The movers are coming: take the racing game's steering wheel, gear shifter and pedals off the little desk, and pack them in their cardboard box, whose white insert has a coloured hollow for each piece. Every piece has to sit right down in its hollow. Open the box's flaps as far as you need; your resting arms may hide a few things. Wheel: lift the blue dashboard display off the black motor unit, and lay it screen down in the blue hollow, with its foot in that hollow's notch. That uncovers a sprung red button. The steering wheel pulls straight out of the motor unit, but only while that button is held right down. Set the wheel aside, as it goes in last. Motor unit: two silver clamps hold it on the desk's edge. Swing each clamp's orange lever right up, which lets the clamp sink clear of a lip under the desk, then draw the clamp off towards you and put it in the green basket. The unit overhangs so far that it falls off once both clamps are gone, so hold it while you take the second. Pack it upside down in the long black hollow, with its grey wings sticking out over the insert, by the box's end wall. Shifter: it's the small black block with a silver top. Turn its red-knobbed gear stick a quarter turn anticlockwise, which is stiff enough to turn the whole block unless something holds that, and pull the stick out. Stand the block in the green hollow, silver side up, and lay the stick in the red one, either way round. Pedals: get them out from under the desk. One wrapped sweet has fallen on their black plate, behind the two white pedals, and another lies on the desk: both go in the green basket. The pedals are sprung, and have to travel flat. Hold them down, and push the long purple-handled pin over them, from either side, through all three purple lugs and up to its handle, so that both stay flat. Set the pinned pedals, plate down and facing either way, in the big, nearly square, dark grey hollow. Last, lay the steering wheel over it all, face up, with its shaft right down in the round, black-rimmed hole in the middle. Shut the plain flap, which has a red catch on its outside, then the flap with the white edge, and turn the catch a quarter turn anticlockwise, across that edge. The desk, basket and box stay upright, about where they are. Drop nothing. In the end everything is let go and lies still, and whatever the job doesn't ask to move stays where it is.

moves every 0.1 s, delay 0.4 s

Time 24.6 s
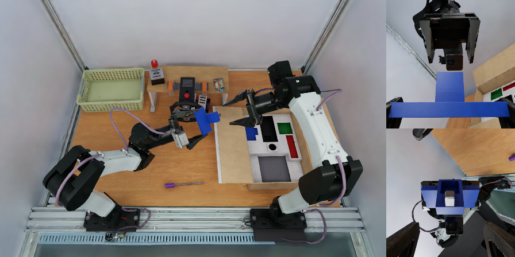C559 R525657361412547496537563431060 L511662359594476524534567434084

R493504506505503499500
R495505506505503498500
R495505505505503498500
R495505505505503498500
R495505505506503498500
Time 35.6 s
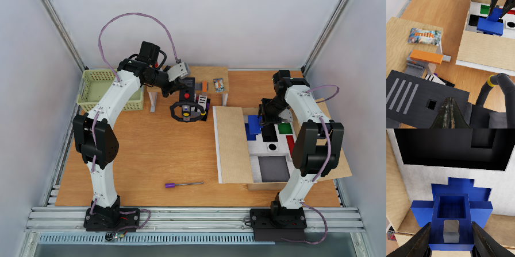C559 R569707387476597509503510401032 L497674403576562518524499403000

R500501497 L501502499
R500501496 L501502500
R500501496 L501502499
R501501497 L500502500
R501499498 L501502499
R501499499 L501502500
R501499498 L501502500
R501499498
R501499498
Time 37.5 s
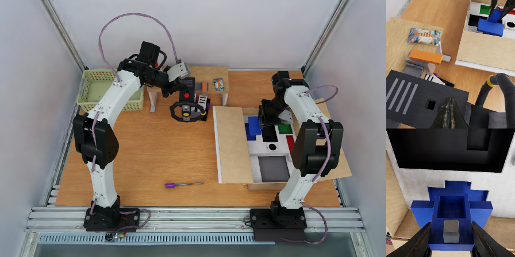C559 R569709387478597508502508400032 L497674403576562518524499403000

R500497500
R497505500
R495514501
R494519501
R494520503501500501490
R497517506
R499516506
R499513505
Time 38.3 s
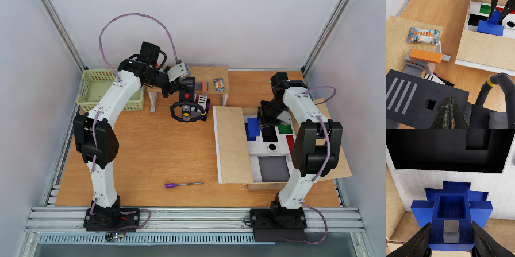C559 R568712386478597507502508400032 L497675403576562518524499403000

R499512503
R498510502
R498510500
R496509497
R494508495
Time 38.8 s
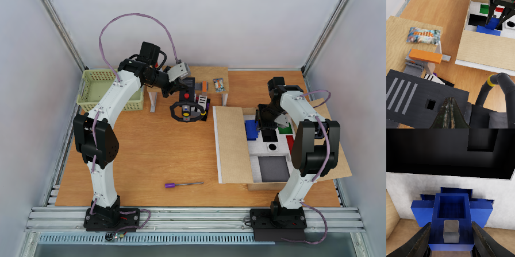C559 R568715387478597509502510401032 L497675403576562518524499403000

R493507494
R492505494
R495506496497500503490
R499505500495500506490
R500504501495499506490
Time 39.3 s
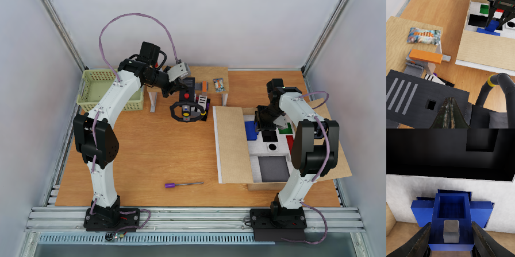C559 R567717386478597509502509400032 L497675403576562518524499403000

R502506502492499508490
R501508503491499509490
R501508503491498510490
R501506502494498507490
R500505502496498505490
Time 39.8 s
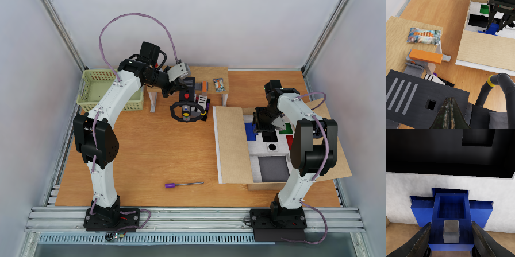C559 R566719385476597506502507400032 L497675403576562518524499403000

R500504501498498504490
R500503501498498503490
R500503501498498503490
R500503501498499503490
R500503501498499503490
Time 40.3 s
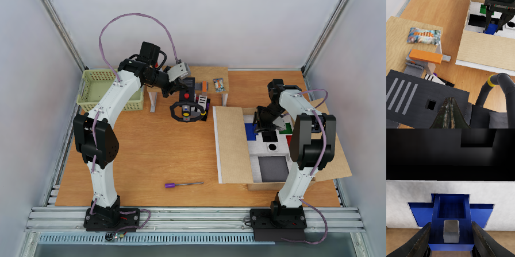C559 R566720386470595501501501400032 L497675403576562518524499403000

R500503501498499503490
R500503501498499503490
R500503501498499503490
R500503501498499503490
R500503501
R500502501
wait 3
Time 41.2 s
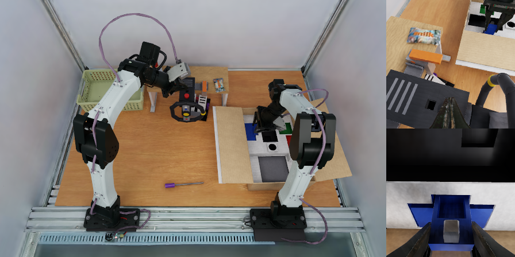C559 R566720386468595499502499400032 L497675403576562518524499403000

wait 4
R500501500500500499524
R500501500500500499524
R500501501500500499520
R501498501
R501496501
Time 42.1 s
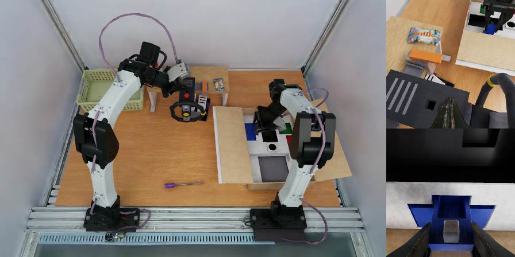C559 R566720386467594498503499400034 L497675403576562518524499403000

R501496502
R505483502
R510471502
R509454501
R506444497
R500441491500499498500
R494440486501497496500
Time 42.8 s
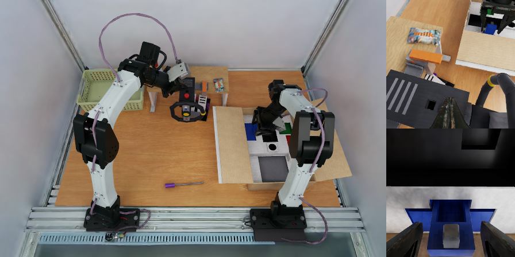C559 R566720387467594498503499400054 L497675403576562518524499403000

R494454480506493491500
R495465477510490487500
R495475476514487483500
R498484478516486482500
R500491484517486480500
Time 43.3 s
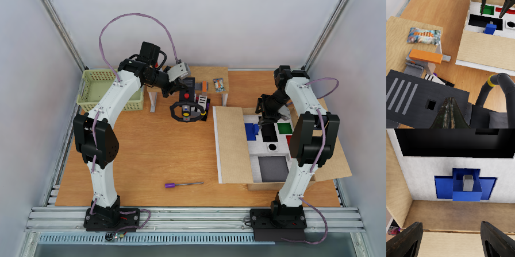C559 R567704390468595501504502400054 L497675403576562518524499403000

R501492490519486480500
R499491494521486480500
R498490496523486480500
R496489498523486480500
R495488500524487480500
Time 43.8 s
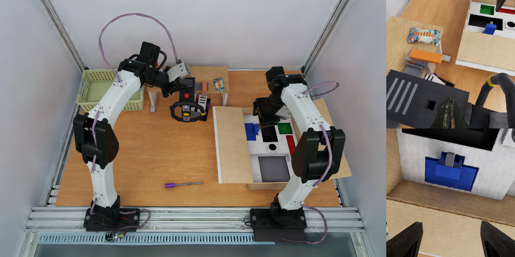C559 R563699381483598510523513404054 L497675403576562518524499403000

R493487502524487480500
R492487502524488480500
R489486503525488480500
R487485504525488480500
R484485505525488480500
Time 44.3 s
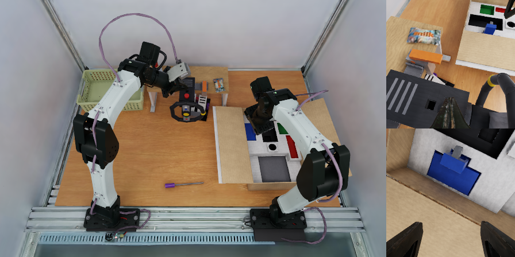C559 R558699377499596527545525415054 L497675403576562518524499403000

R482484506526489481500
R480483507526490481500
R478482508527490482500
R474479509527490482500
R472480509527490483500
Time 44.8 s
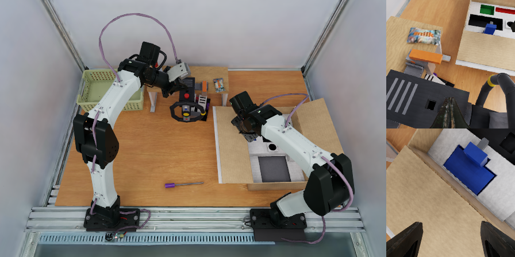C559 R549699375509588547568529433054 L497675403576562518524499403000

R469482509526490482500
R467486509526491482500
R465486510525491482500
R463484509526491483500
R476482509521495488500
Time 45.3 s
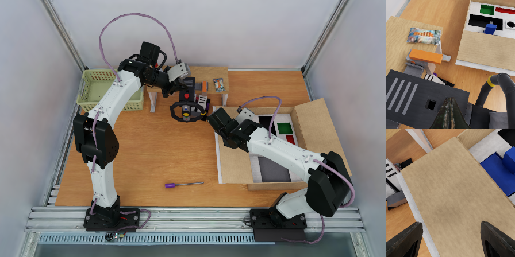C559 R535696374512572568585528455054 L497675403576562518524499403000

R474480508521495489500
R472479508522495488500
R474480507520495490500
R469480505520494490500
R471476506519495492500
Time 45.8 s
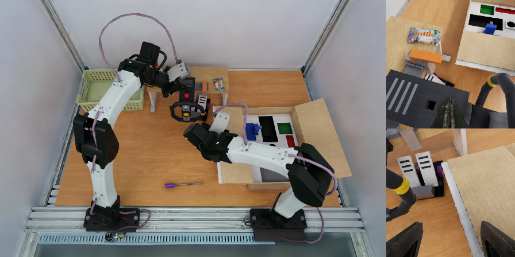C559 R520697376511556582595518474054 L497675403576562518524499403000

R471476506519496492500
R479478504516498495500
R482475504515499497500
R484472504514499499500
R484473503514500500500
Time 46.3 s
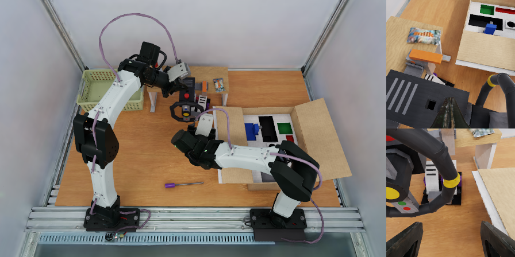C559 R507698377507542590599506489054 L497675403576562518524499403000

R485476502512500500500
R487477502512500501500
R489476502511501501500
R490476502511501502500
R491478500510501502500
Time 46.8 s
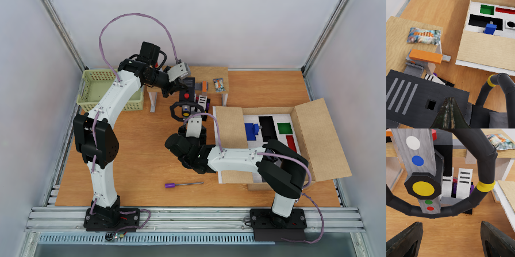C559 R501697378504534594600499497054 L497675403576562518524499403000

R491478500509501502500
R494478499508502503500
R497479499507503504500
R499479499507504504500
R500480500506504505500
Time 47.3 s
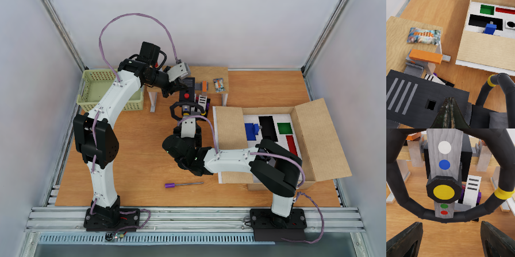C559 R496696379501529596600495501054 L497675403576562518524499403000

R500480499506504505500
R500481499506504505500
R501481499506504505500
R501481499506504505500
R501481499506504505500
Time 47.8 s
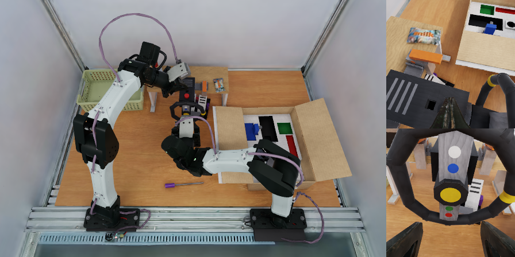C559 R495696379500528596600494501054 L497675403576562518524499403000

R501481499506504505500
R501482499506504505500
R501482499505504505500
R501482498505504505500
R501482498505504505500
R501483498505504505500
